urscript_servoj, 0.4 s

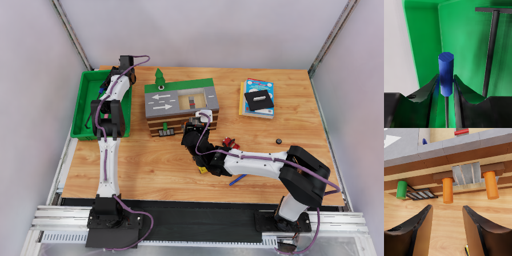R joints 62 96 55 13 45 36, 301 36 147, 92 22 -33, 14 -96 -26, 40. L joints 1 152 132 -32 -48 31, 585 453 62, 40 75 -53, -1 -57 -82, 15. Camera -164 19 960, 51 1 -86, 2 -100 0
servoj([1.0900, 1.6702, 0.9559, 0.2294, 0.7846, 0.6346]) # right
rq_move(141) # right
servoj([0.0133, 2.6498, 2.3036, -0.5611, -0.8410, 0.5495]) # left
rq_move(211) # left

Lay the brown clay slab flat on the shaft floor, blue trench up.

servoj([1.0900, 1.6702, 0.9559, 0.2294, 0.7829, 0.6346]) # right
rq_move(143) # right
servoj([0.0138, 2.6525, 2.2767, -0.5691, -0.8903, 0.5523]) # left
rq_move(255) # left
